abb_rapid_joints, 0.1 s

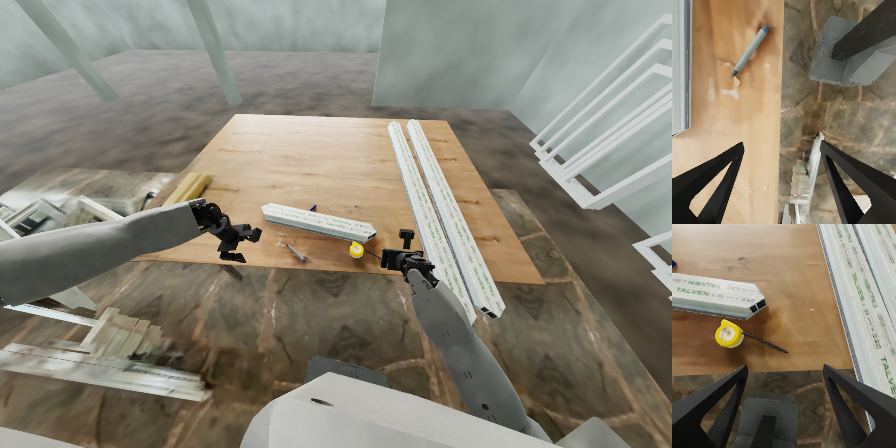R joints -3 -21 30 116 -63 -55 -59, 517 -79 148, 63 6 -77, 10 -99 0, 89. L joints -1 87 -26 -105 13 20 57, 418 475 157, 4 -20 -98, -98 -18 0, 89. Torso joints -50. Base. Head 12 53. Camera 148 72 774, 59 13 -79, 21 -98 0
T_ROB_R: MoveAbsJ [-2.7,-20.6,30.5,116.3,-63.2,-54.6,-59.2], vmax, fine, tool0;
T_ROB_R: g_MoveTo 89.4;
T_ROB_L: MoveAbsJ [-1.1,87.4,-26.0,-105.3,13.1,20.0,57.3], vmax, fine, tool0;
T_ROB_L: g_MoveTo 89.4;
Set_torso [-50.1];
Set_base [0.0,0.0,0.0];
Set_head [12.1,52.5];

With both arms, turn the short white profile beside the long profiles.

Set_base [10.1,-0.9,-0.3];
Set_head [12.1,52.7];
